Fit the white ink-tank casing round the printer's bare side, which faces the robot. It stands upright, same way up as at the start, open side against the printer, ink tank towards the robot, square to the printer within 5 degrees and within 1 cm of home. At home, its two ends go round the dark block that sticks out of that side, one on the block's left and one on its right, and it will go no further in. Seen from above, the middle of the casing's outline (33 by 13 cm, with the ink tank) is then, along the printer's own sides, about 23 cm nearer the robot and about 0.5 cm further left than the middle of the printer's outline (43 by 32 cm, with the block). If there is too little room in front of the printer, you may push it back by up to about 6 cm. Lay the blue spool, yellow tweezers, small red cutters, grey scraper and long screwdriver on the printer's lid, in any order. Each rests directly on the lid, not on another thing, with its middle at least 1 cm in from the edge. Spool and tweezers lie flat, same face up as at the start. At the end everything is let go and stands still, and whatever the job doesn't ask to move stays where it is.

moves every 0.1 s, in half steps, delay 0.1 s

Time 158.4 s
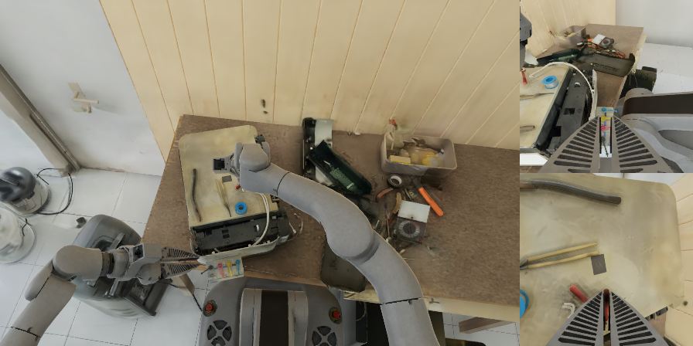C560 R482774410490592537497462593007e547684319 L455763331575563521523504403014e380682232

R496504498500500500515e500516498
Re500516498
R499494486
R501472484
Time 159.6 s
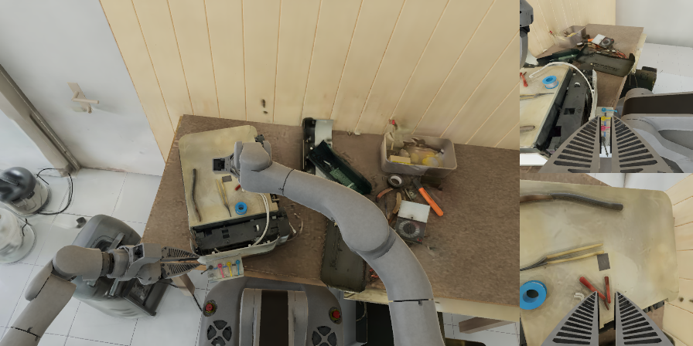C560 R483766405491593537496463593023e552678320 L455763331575563521523504403014e380682232

R498494504
hold
hold
hold
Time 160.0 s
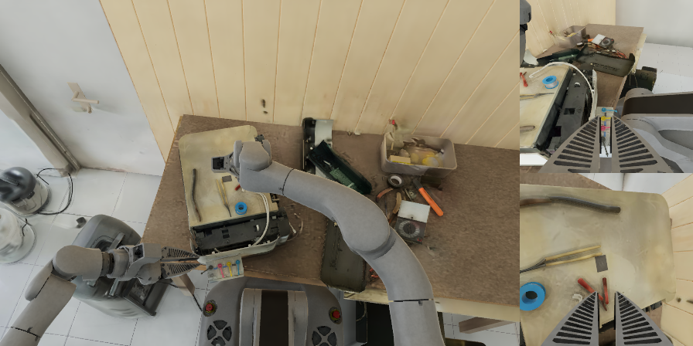C560 R482765406490592537496462592023e553678321 L455763331575563521523504403014e380682232

hold
R526502491498510504500
R551502482496520506500
R573504477496526506500
R575504476496526506500
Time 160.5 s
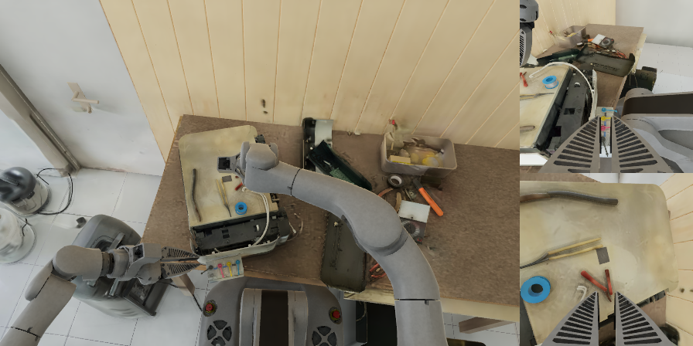C560 R488765404491592537506463593023e558678321 L455763331575563521523504403014e380682232

R571508477496524504500
R571508477496526504500
R571508473494526506500
R571512473494524506500e552512498
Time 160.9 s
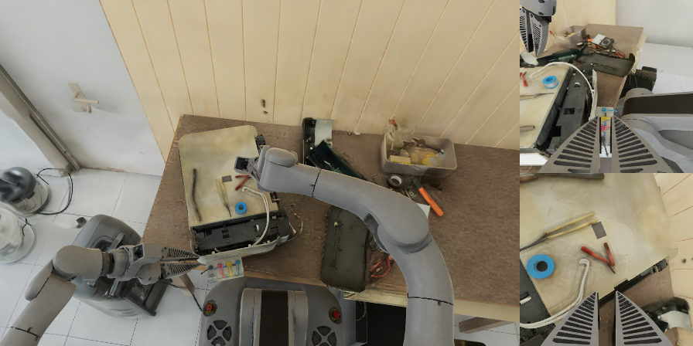C560 R501764400493593537524465591023e568681322 L455763331575563521523504403014e380682232

R563512477496522504500e546496496
R555502485498520502500
R556496489498518502500
R553496487498518504500
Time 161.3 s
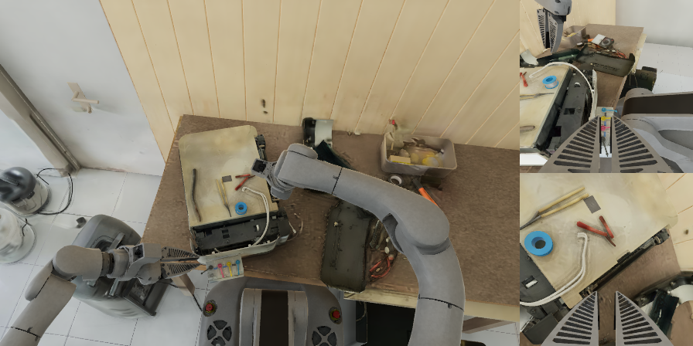C560 R513767395496594535538469587023e577682321 L455763331575563521523504403014e380682232

R561494485500522506500
R569496483498526506500
R569498485498524506500e555488485
R569502481498524506500
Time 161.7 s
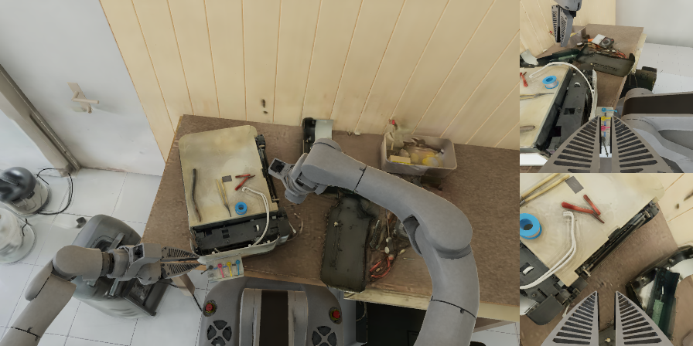C560 R525767391497594534552473581023e587681319 L455763331575563521523504403014e380682232

R569496485498526506500
R565496487498526506500
R567498485498526506500e559466471
R569500483498526506500e561462467
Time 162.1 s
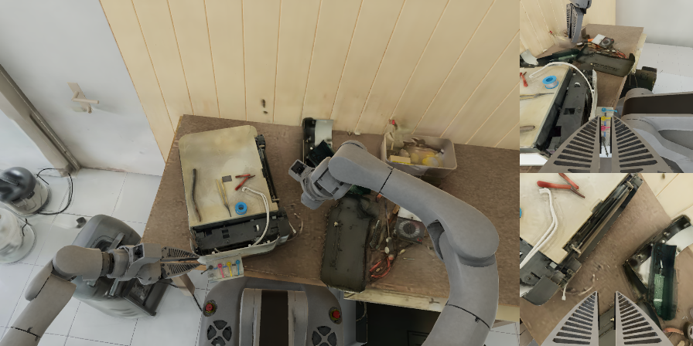C560 R539768386499595531566477571023e598680315 L455763331575563521523504403014e380682232

R564486491502526506500
R563492487500526506500
R569500481498526506500
R569502483498526506500
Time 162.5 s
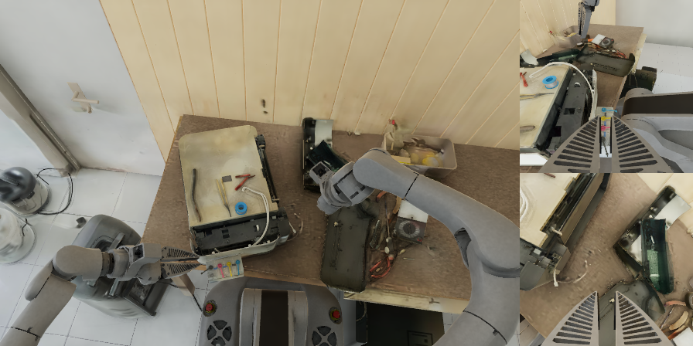C560 R552768382501595530578481559023e609676308 L455763331575563521523504403014e380682232

R569504481498526506500e550484456
R569506479498526506500e548482454
R565498483500526508500
R567502483500528508500
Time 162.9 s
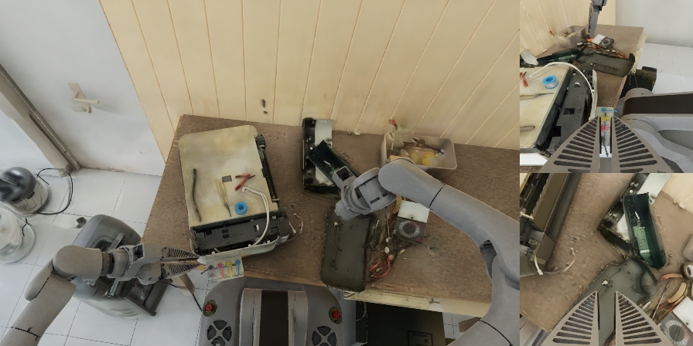C560 R566770377502596527588485545023e618675300 L455763331575563521523504403014e380682232

R571510479498528506500
R571512479498526506500
R545506486498516504500
R545508486498516504500e520494467
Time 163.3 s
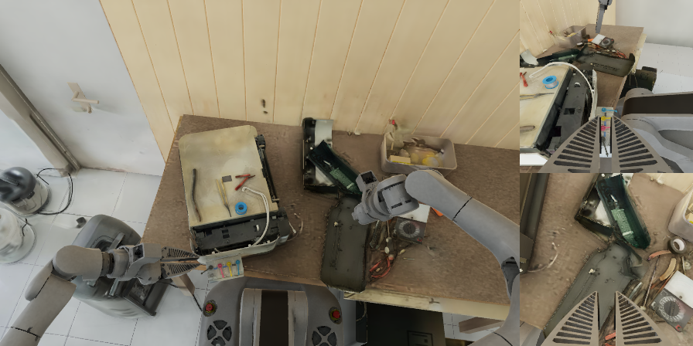C560 R579772373503597526595489530023e626677291 L455763331575563521523504403014e380682232

R557514479498522506500e524496459
R565510483500526508500
R542504490500518506500
R543508486498516504500
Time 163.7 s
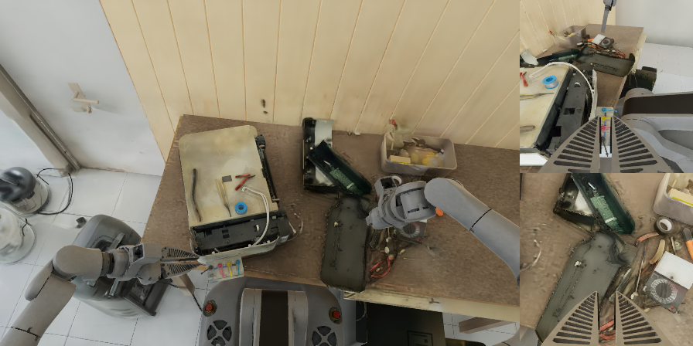C560 R590775369503597524598492518023e630677283 L455763331575563521523504403014e380682232

R557514481498520506500
R569520477498526506500
R547514484498518504500
R545520486498516504500
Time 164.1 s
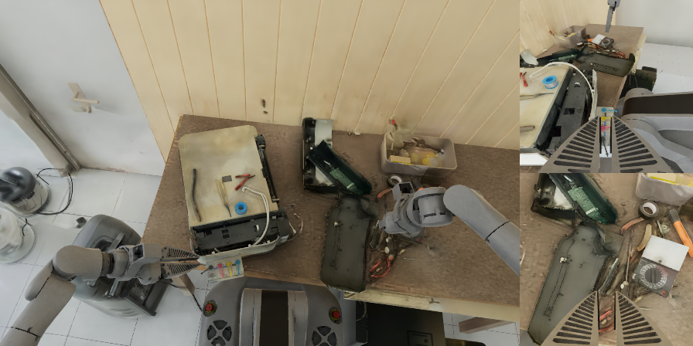C560 R601778365503597522600496505023e633680277 L455763331575563521523504403014e380682232

R551534482498518504500
R563546475496522504500e510508467
R539532484498514504500e505500480
R522528507504508502500
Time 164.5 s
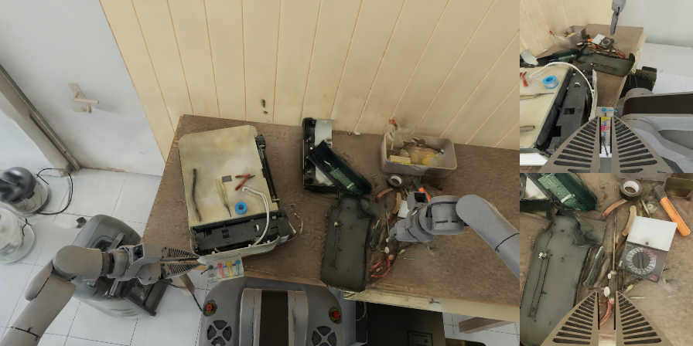C560 R611785360502598519600499494023e634682272 L455763331575563521523504403014e380682232

R514544507502506502500
R514558493498506500500
R510550496
R506534498
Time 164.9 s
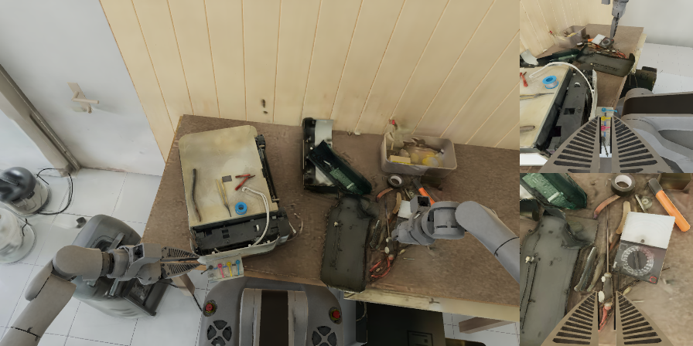C560 R614793361502598520600500490023e635684271 L455763331575563521523504403014e380682232

R504528498
R500526498
R500526498
R500522500
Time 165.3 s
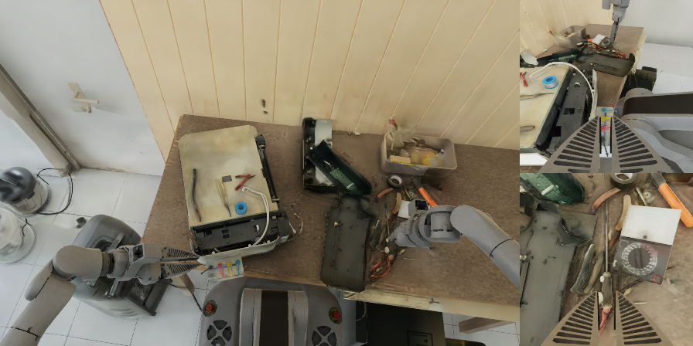C560 R614798361502598520599500490023e634685272 L455763331575563521523504403014e380682232

R502518500
R502516500
R502516500
R500516500e498488506
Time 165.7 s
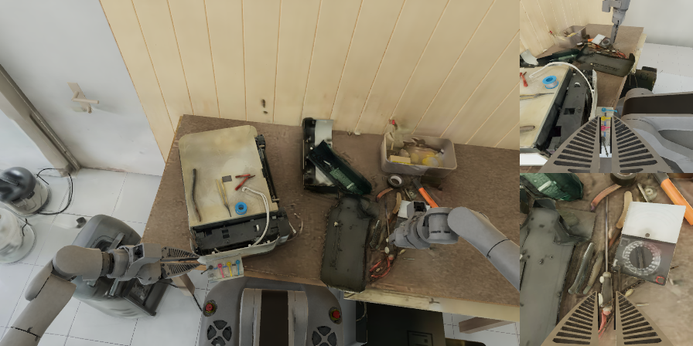C560 R614800361502598520599500490023e634685272 L455763331575563521523504403014e380682232

R500516500e498488506
R501496516
R501494512
R500496508
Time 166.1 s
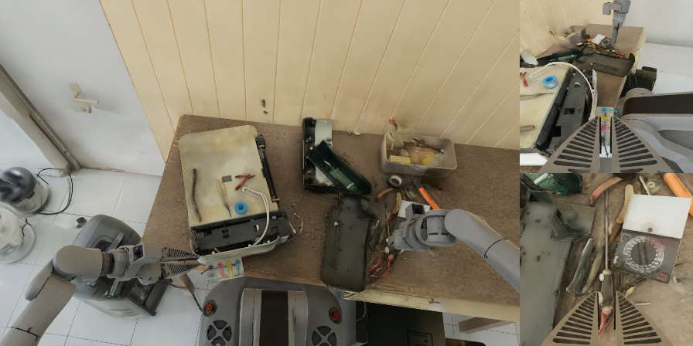C560 R614803360502598519599499490023e634685273 L455763331575563521523504403014e380682232

R500498506
R500498506
R500498506
hold
hold
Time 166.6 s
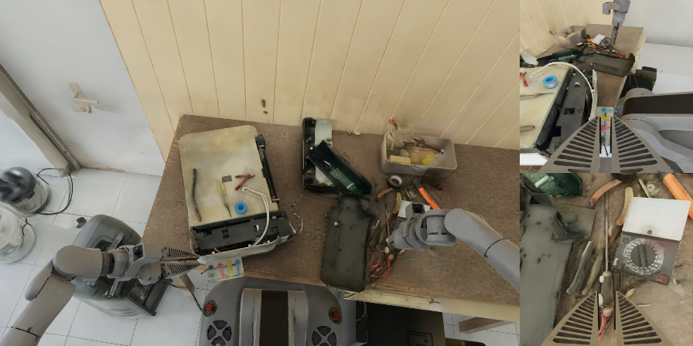C560 R614803361503598520599499490023e634684273 L455763331575563521523504403014e380682232

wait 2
R500518504
R500536508500498500500
R502552504
R500556502
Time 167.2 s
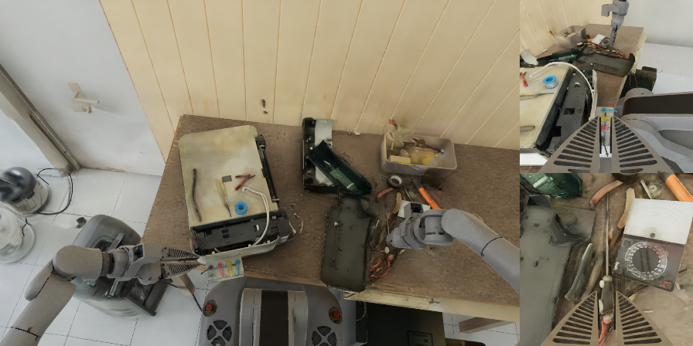C560 R614806363503598521600500490023e633685275 L455763331575563521523504403014e380682232

R500546500
R500536498
R502524498
R502518496
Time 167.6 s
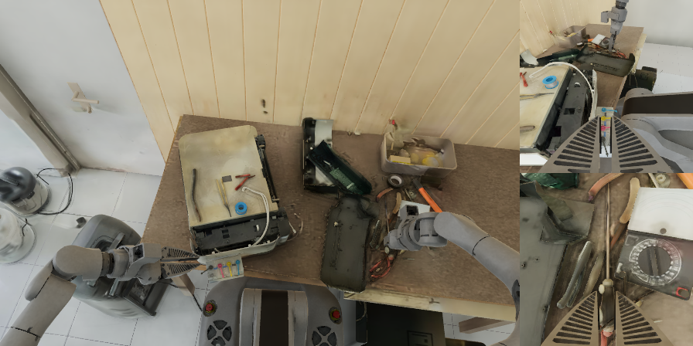C560 R614814364503598521600499491023e632687278 L455763331575563521523504403014e380682232

R500510496500500500486
R500506496500500500486
R500506494498500500491
R502506494498500500492
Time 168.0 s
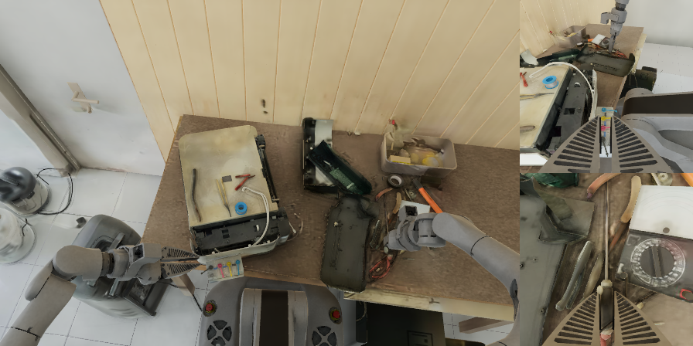C560 R614815364503598521600499491018e631688279 L455763331575563521523504403014e380682232

R502506494498500500492
R500502492
R500498492
R500484492
